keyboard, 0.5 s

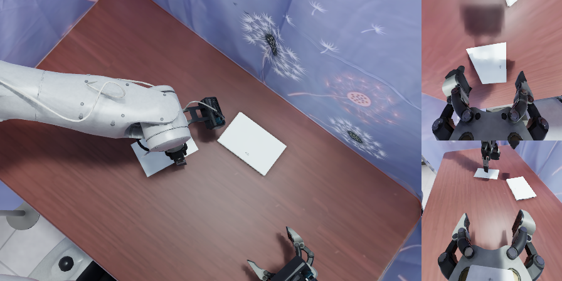R 129 851 -56, -60 34 72, 77 1 63, 100. L -75 905 173, 1 100 3, 34 3 -94, 99. Camera 956, 1 98 19, 100 -1 0

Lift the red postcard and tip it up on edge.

R> x1 L> a18 f13 s4 k1 q6 j1
